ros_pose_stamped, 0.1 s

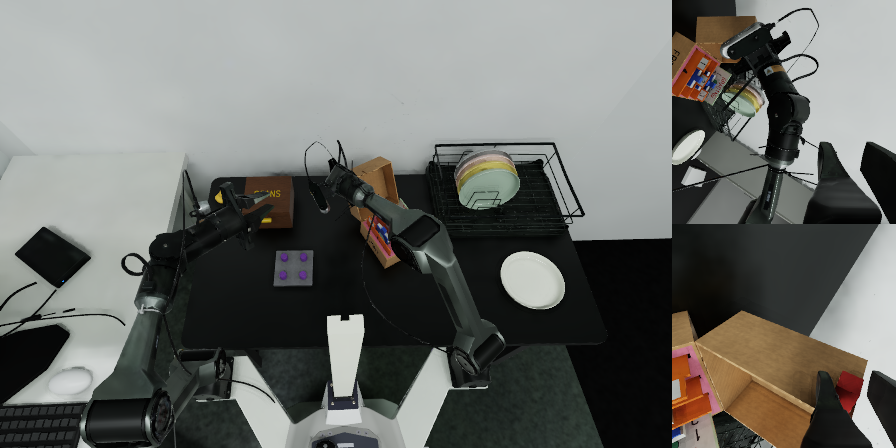R 508 -35 177, 56 -9 -82, 77 41 49, 27. L 284 146 424, 67 -69 -27, 50 15 85, 23. Camera -167 10 1078, 51 -2 -86, -5 -100 -1
right_pose: {position: {x: 0.5078, y: -0.0348, z: 0.1775}, orientation: {x: 0.527, y: 0.795, z: 0.126, w: 0.271}}
right_gripper: {position: 0.0268}
left_pose: {position: {x: 0.2838, y: 0.1457, z: 0.4241}, orientation: {x: 0.646, y: 0.467, z: 0.088, w: 0.597}}
left_gripper: {position: 0.0230}

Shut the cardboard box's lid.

right_pose: {position: {x: 0.5087, y: -0.0368, z: 0.1771}, orientation: {x: 0.531, y: 0.793, z: 0.127, w: 0.269}}
right_gripper: {position: 0.0183}
left_pose: {position: {x: 0.2839, y: 0.1456, z: 0.4242}, orientation: {x: 0.646, y: 0.466, z: 0.088, w: 0.597}}
left_gripper: {position: 0.0242}
